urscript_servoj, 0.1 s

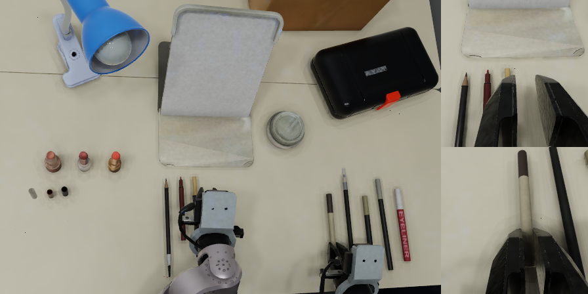R joints 22 -35 -1 -33 44 33 -17, 230 -213 10, 79 1 -61, 1 -100 -1, 10. L joints -26 11 -36 -19 -50 42 61, 316 28 51, 85 -4 -53, -2 -100 4, 18. Camera 142 206 874, 29 -23 -93, -2 -97 23
servoj([0.3840, -0.6056, -0.0252, -0.5718, 0.7600, 0.5740, -0.2888]) # right
rq_move(225) # right
servoj([-0.4563, 0.1860, -0.6261, -0.3233, -0.8669, 0.7341, 1.0608]) # left
rq_move(199) # left

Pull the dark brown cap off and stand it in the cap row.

servoj([0.3884, -0.6125, -0.0410, -0.5939, 0.7801, 0.5932, -0.2975]) # right
rq_move(255) # right
servoj([-0.4614, 0.1892, -0.6397, -0.3202, -0.8547, 0.7389, 1.0658]) # left
rq_move(201) # left
